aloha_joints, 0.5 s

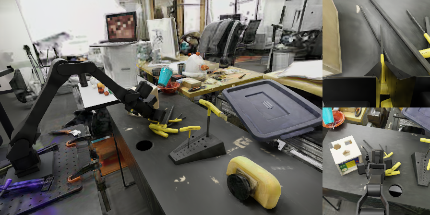R joints 7 132 79 5 -9 -12, 545 93 25, 64 23 -73, 37 -93 3, 3. Camera 212 -640 464, 41 81 -43, 87 -48 -8
[0.122, 2.298, 1.381, 0.089, -0.153, -0.209, 0.03]

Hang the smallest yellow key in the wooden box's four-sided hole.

[0.122, 2.254, 1.377, 0.052, -0.153, -0.209, 0.00]
